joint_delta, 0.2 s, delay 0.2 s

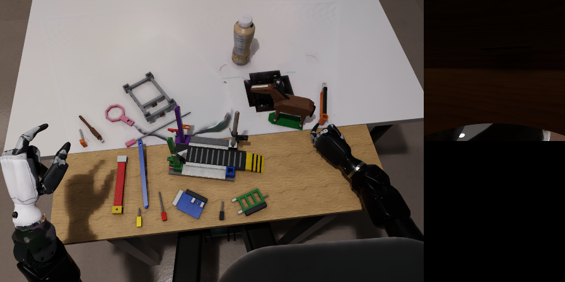R joints -25 -36 23 27 -128 5 -30, 558 -311 28, 93 -25 -26, 26 97 0, 39, tips -1 87 173, -2 144 179, -14 100 120, -32 100 120, -50 102 118. L joints -14 20 33 -22 21 -6 -14, 422 342 321, 80 -60 1, 37 51 78, 45, tips -1 93 167, -6 151 175, 7 102 116, 26 106 115, 44 111 111. Camera 117 64 872, 44 -3 -90, -8 -100 0

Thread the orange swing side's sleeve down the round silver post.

R443531503630492533441498t500500500i500500500r500500500 L500500500500500499500505i500499500
